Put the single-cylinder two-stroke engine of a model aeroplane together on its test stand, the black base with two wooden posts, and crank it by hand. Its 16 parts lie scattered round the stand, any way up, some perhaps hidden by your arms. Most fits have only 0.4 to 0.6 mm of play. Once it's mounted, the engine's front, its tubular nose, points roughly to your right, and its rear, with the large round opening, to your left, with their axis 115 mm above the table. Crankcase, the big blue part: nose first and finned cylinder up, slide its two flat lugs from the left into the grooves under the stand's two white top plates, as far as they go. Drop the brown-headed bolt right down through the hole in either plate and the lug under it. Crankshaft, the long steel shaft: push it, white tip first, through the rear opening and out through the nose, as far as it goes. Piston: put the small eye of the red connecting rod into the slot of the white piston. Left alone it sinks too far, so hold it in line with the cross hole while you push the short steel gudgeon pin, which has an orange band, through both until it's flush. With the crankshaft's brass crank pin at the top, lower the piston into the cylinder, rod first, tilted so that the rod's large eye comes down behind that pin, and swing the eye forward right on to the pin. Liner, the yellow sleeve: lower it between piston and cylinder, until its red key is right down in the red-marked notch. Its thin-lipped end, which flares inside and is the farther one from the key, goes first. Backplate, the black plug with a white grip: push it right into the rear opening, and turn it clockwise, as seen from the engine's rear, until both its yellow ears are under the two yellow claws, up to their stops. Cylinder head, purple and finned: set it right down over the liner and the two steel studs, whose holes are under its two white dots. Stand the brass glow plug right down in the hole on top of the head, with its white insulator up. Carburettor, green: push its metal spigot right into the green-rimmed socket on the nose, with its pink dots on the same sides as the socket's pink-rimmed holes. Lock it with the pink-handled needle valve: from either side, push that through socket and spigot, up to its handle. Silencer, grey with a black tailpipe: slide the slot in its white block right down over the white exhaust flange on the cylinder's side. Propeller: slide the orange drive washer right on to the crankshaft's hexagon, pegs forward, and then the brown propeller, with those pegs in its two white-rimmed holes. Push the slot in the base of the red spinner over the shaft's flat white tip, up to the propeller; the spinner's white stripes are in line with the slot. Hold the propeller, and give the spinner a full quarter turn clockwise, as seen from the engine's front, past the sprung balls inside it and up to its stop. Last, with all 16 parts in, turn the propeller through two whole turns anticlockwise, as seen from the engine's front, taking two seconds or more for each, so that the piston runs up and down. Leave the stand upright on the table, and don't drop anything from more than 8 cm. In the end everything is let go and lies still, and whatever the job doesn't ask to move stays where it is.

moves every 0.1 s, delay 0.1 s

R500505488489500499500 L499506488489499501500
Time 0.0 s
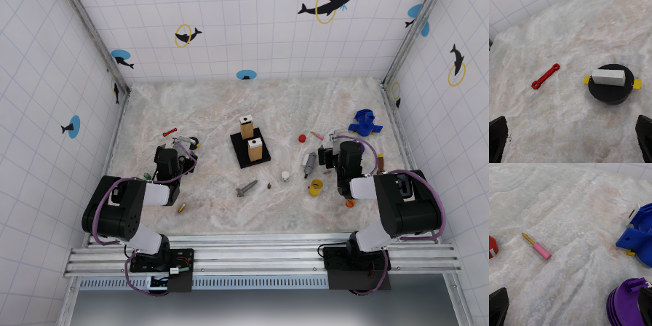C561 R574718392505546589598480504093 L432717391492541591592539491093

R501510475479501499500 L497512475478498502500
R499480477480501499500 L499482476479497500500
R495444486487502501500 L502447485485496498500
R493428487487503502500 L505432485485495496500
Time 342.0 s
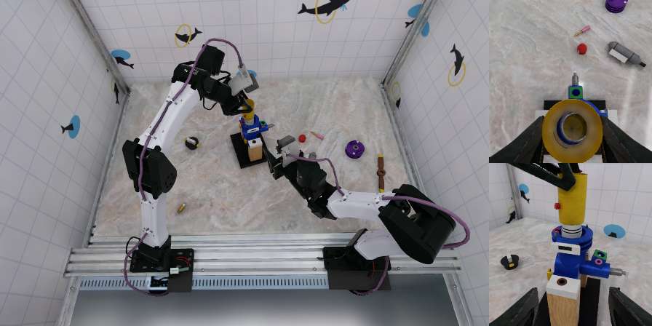C561 R514688373448510585585499552050 L500673400568570521528501404039

L500500500500500500490
L500500500500500500490
hold
hold
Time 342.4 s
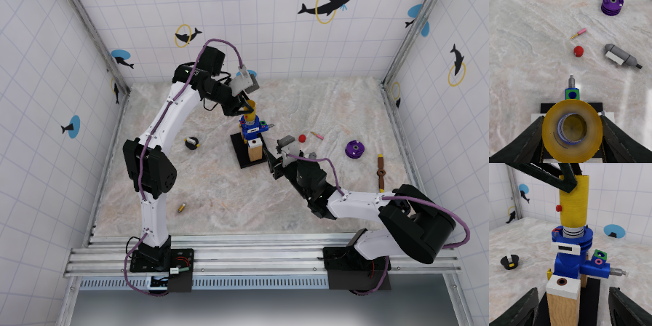C561 R514688373448510585585499552050 L500673400569570519527500404039

L500500500
L501501499
L501503499
L501504499
L501506499
L500507499
L500507500501499501490
L501501500
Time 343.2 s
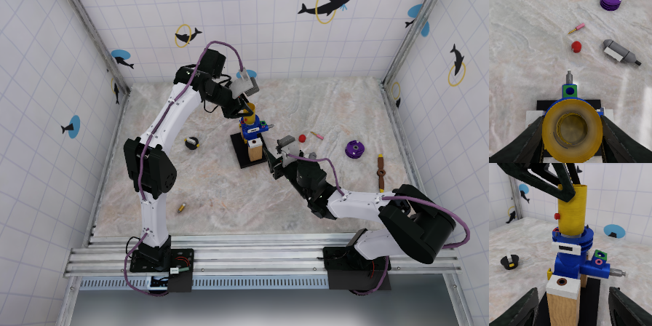C561 R514688373448510585585499552050 L500677399568571518527498404039

L502497500
L501495499
L500500500500500500490
hold
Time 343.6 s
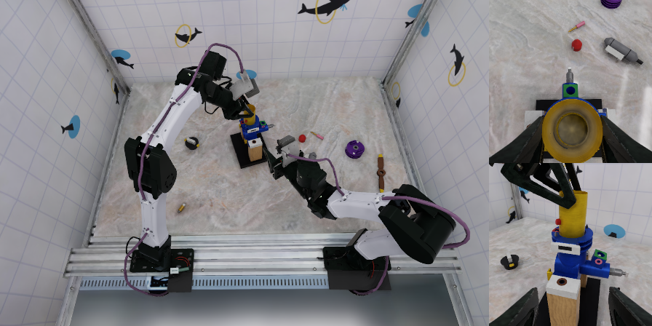C561 R514688373448510585585499552050 L500678400568571517527497404039

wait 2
L500501501
L501503502502500499490
L501505501
L501507501
L501503501503500499490
L501500501504500499490
L501499500504500498490
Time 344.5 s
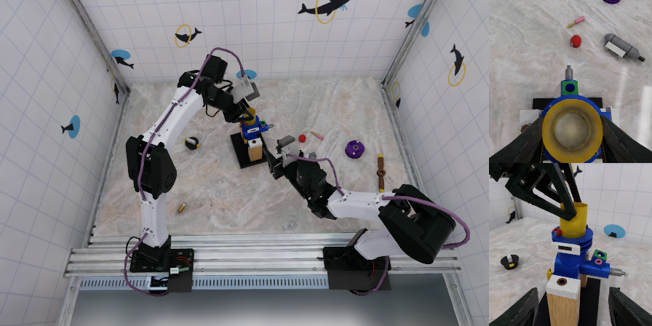C561 R514688373448510585585499552050 L500682400568571516527496404039

L501501500504500498490
L500500500500500500490
hold
hold
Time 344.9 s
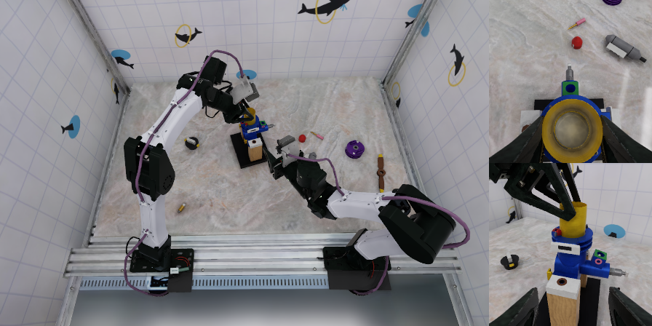C561 R514688373448510585585499552050 L500682400569570518527498404039

hold
L501501501501500499490
L501503501
L501506501
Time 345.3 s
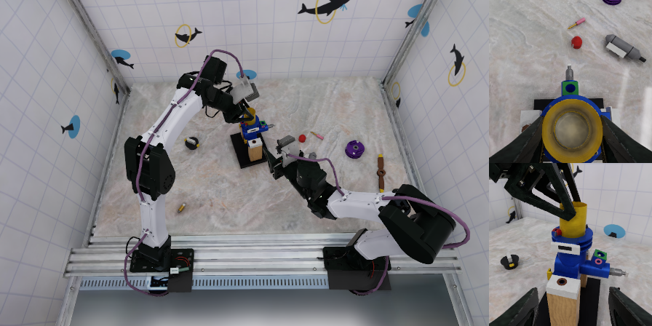C561 R514688373448510585585499552050 L500682400569571517527497404039

L501508500501500498490
L500500500500500500490
hold
hold
hold
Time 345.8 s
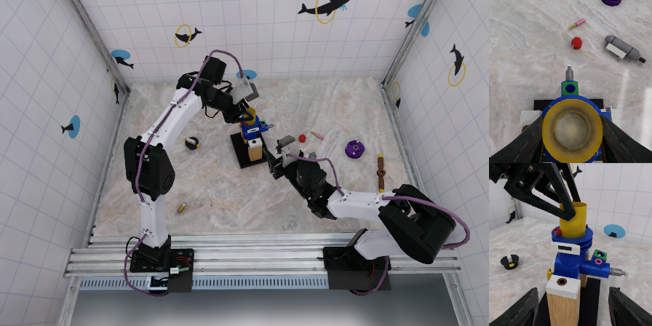C561 R514688373448510585585499552050 L500682400569570517527497404039

hold
L500501500500502500490
L501503499500505500490
L501505499500507500490
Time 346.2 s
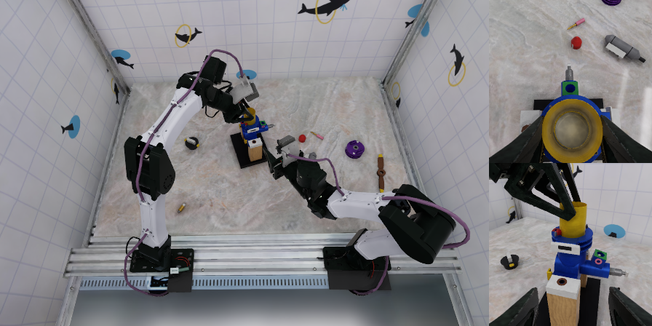C561 R514688373448510585585499552050 L500682400569570517526497404039

L501506498500508499490
L501506498500504499490
L501507498500500498490
L501507498500498499490
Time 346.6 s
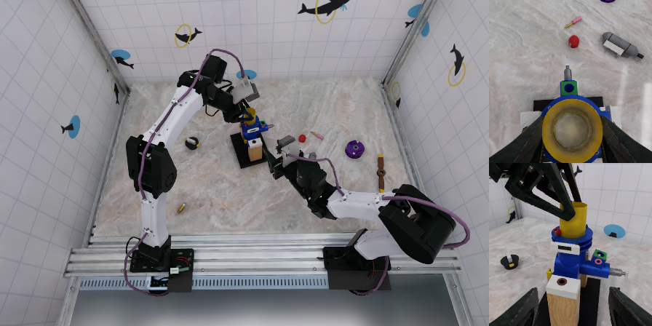C561 R514688373448510585585499552050 L500682399569571515523498403039

L501507498500495499490
L501507498499493499490
L501507498499492500490
L500506499499491500490
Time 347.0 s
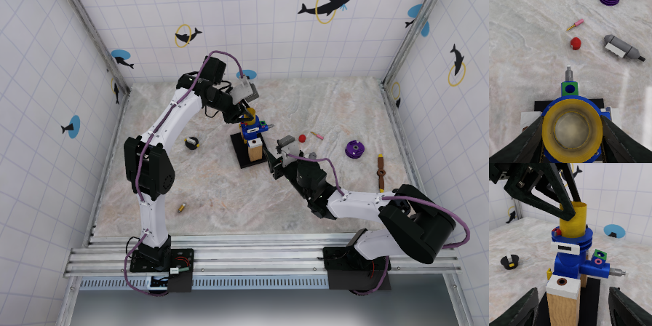C561 R514688373448510585585499552050 L500682399570569517526498403039

L500506499499490501490
L499506500499494501490
L499506500500498502490
L499505500500502501490
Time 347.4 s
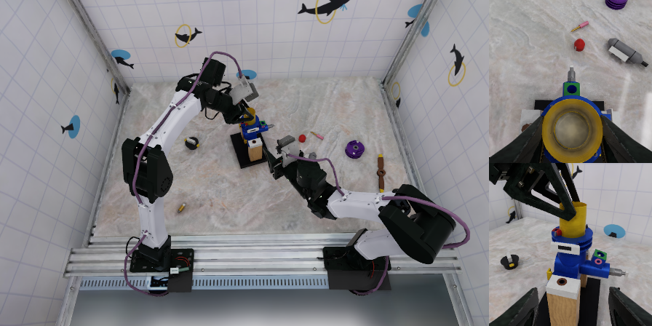C561 R514688373448510585585499552050 L500682400570569520531497405039

L499505500500504501490
L501505499500504502490
L501507499500503501490
L501508499
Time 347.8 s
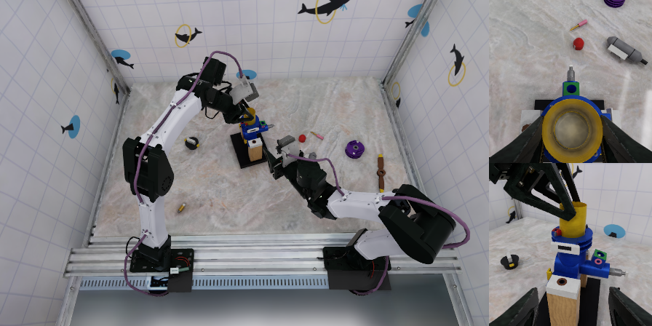C561 R514688373448510585585499552050 L500682400569570519529498404039

L501508499
L500500500500500500490
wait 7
L500501500
L501502501501501499490
L501503500
L501505500
L501506500501501498490
L501508500
L500510500
L500500500500500500490
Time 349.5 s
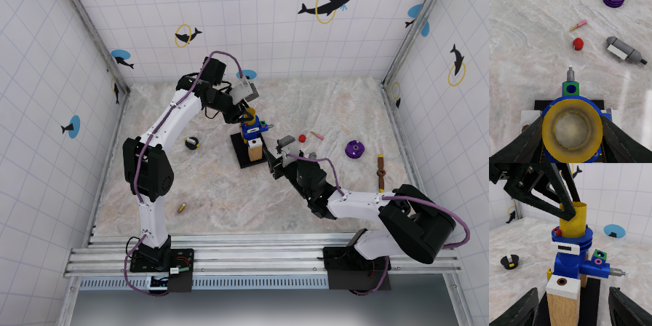C561 R514688373448510585585499552050 L500682400570569519528498404039

hold
hold
hold
hold
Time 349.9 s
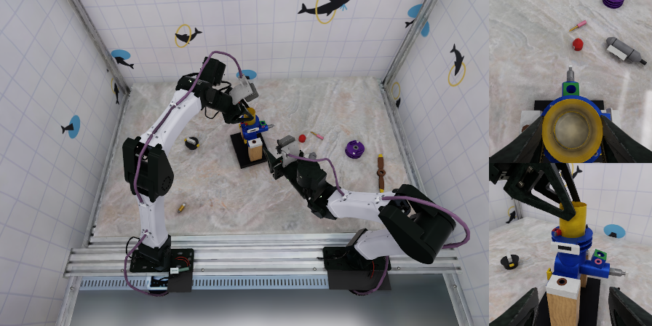C561 R514688373448510585585499552050 L500682400570569519528497404039

L500501500500503500490
L500503499500506500490
L500504499500508500490
L501505498500510499490
L500505498500505498490
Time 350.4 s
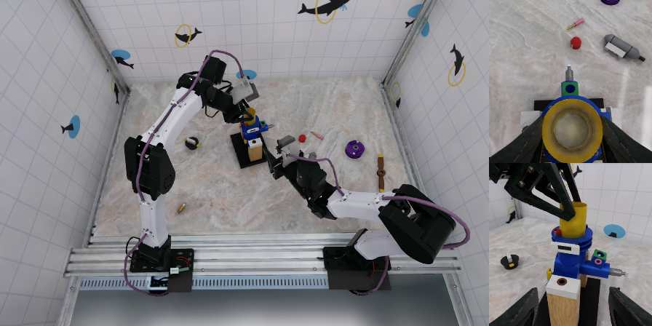C561 R514688373448510585585499552050 L500682399569570516525498403039

L500505498500500498490
L500506498500496498490
L500506498500493498490
L500505498499491499490
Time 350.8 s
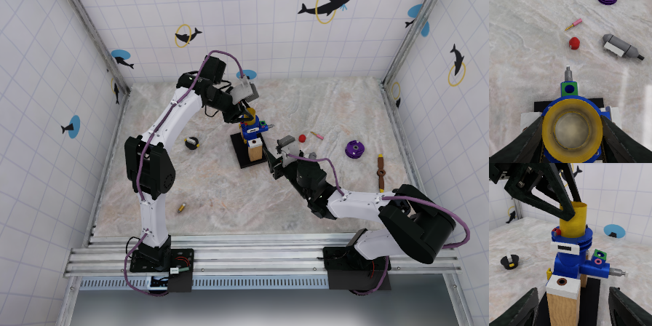C561 R514688373448510585585499552050 L500682399570569516524499403039

L501505499499490499490
L500504499499488500490
L499504500499487501490
L499504500499493501490
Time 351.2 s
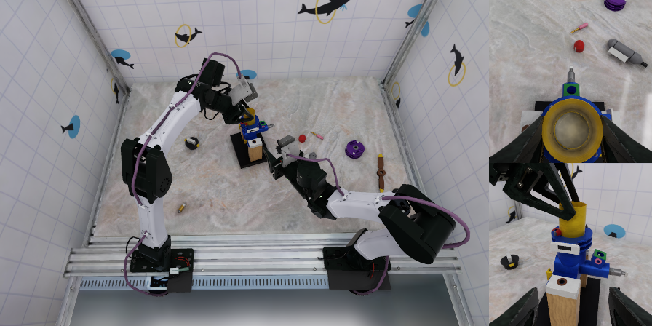C561 R514688373448510585585499552050 L500682400570568521531498405039

L499504500499499501490
L499504500500503501490
L499504500500506501490
L501504499500506501490
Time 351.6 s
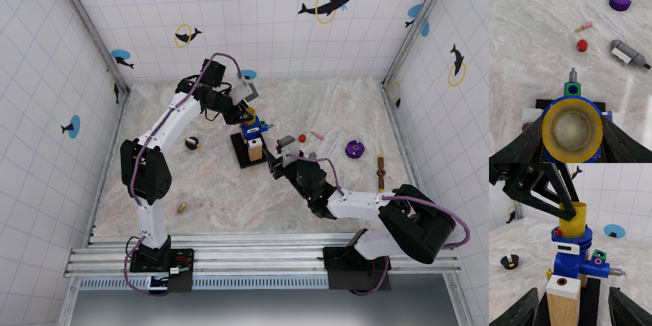C561 R514688373448510585585499552050 L500682400569569522533498406039

L501505499500505500490
L500505499500503499490
L500505499
L500500500500500500490
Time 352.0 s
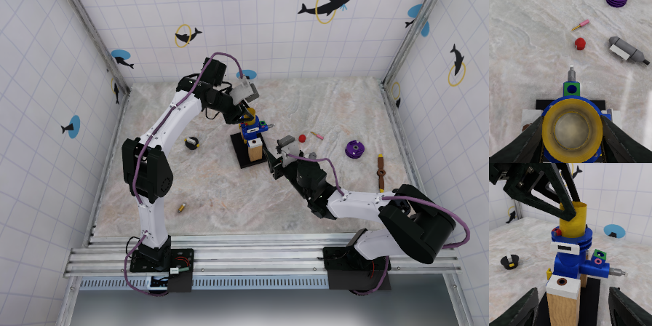C561 R514688373448510585585499552050 L500682400569570521530499405039

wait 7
L500501500500500499490
L501502501501501498490
L501503501
L500505500500501497490
L500506500500502496490
L500508500500502496490
L500510500501502497490
L500512500
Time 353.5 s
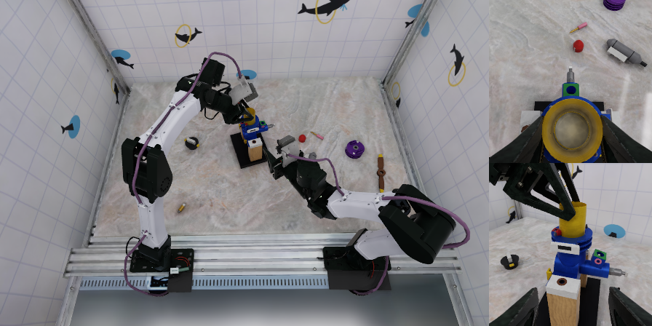C561 R514688373448510585585499552050 L500682400571568519529497404039

L500500500500500500490
hold
hold
hold
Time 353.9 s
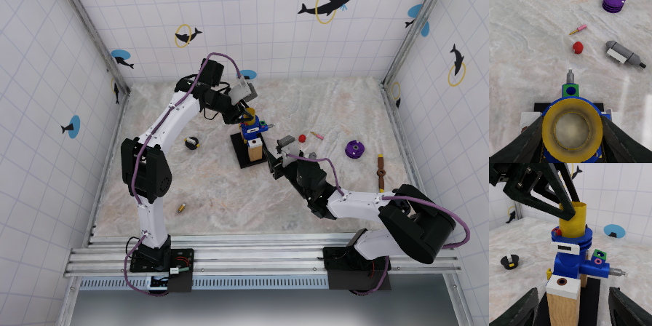C561 R514688373448510585585499552050 L500682400572567519529497404039

hold
L500501499500504500490
L500503499500507500490
L501504498501510500490
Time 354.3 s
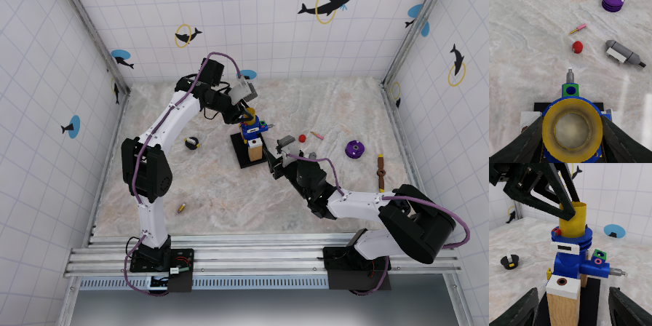C561 R514688373448510585585499552050 L500682400571568518528497404039

L500505498500512499490
L500505498500506498490
L500505498500500498490
L500505498500495498490
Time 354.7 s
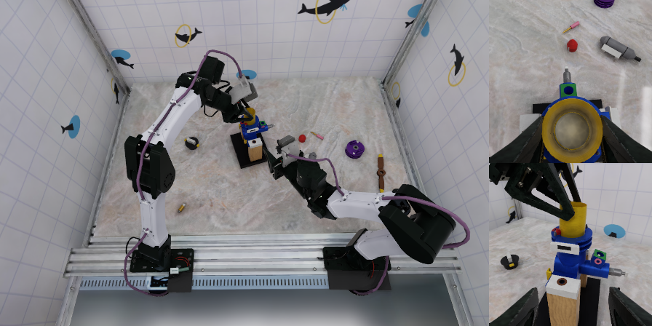C561 R514688373448510585585499552050 L500682399572568514522497402039

L500505498500492498490
L500504498499489499490
L500504498499487500490
L499504499499485501490
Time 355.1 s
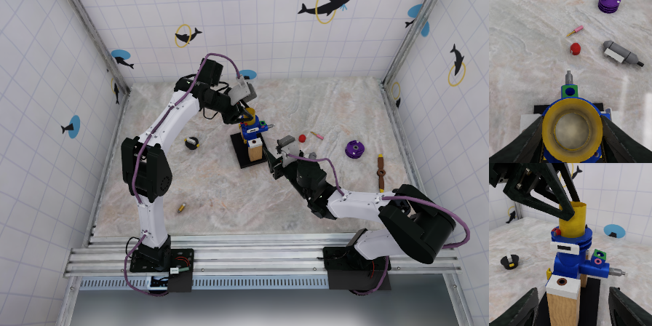C561 R514688373448510585585499552050 L500682400573566518526497404039

L499503499499485501490
L499503500499491501490
L498503500499498501490
L499503499500504501490
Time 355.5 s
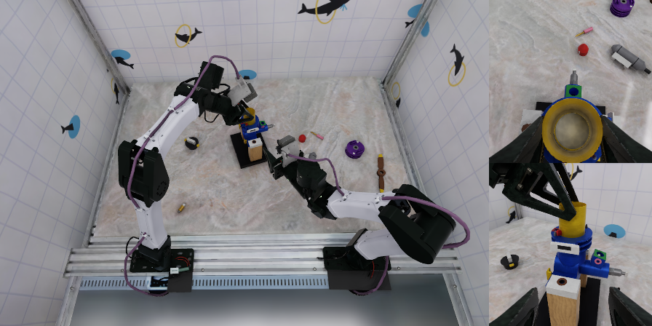C561 R514688373448510585585499552050 L500682400571566524535497406039

L499503499500508501490
L501503498500507501490
L500504498500505500490
L500504499499503499490
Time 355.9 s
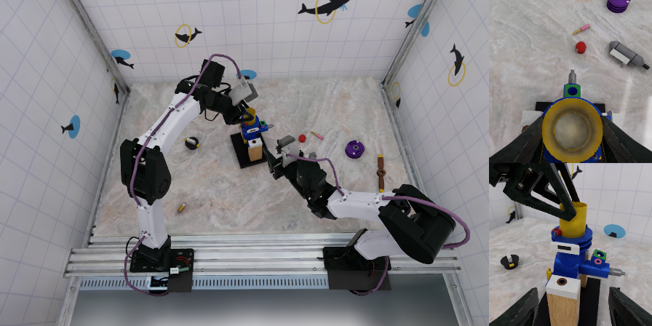C561 R514688373448510585585499552050 L500682400571567522531498405039

L500504499499503499490
L500500500500500500490
hold
hold
